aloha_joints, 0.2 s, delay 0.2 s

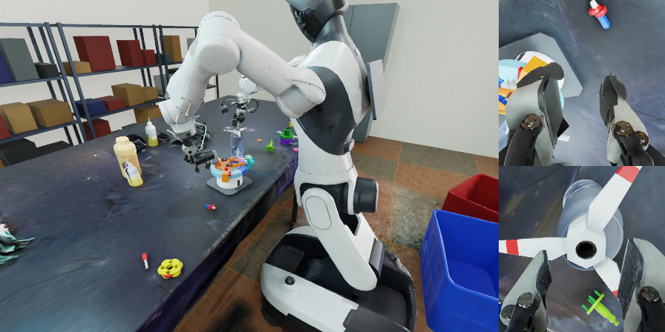R joints 14 -54 -20 -82 5 -1 61, 513 -157 195, 18 18 -97, 73 -69 1, 54. L joints -59 -41 83 -102 149 24 50, 332 351 216, -16 -20 -97, 55 80 -26, 27. Camera -279 985 684, 46 -75 -47, -85 -53 0
[-1.029, -0.716, 1.457, -1.778, 2.596, 0.426, 0.870, 0.22, 0.253, -0.940, -0.342, -1.433, 0.088, -0.014, 1.073, 0.45]

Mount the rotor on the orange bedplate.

[-1.029, -0.716, 1.457, -1.778, 2.596, 0.426, 0.870, 0.22, 0.238, -0.951, -0.347, -1.418, 0.082, -0.015, 1.060, 0.42]
